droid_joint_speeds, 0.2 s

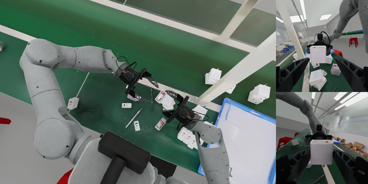R joints -94 -39 70 -115 36 -14 44, 331 -22 200, 21 98 0, 95 -21 22, 56. L joints 169 40 -128 -95 -76 -53 -48, 327 31 203, -18 -98 -6, -95 19 -23, 71. Camera 79 -28 1014, 26 14 -95, 46 -89 0

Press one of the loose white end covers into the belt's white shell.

[0.10, 0.17, 0.03, -0.16, -0.05, 0.35, 0.00, 0.81, -0.41, -0.37, 0.31, -0.43, 1.34, 0.33, 0.71, 0.08]
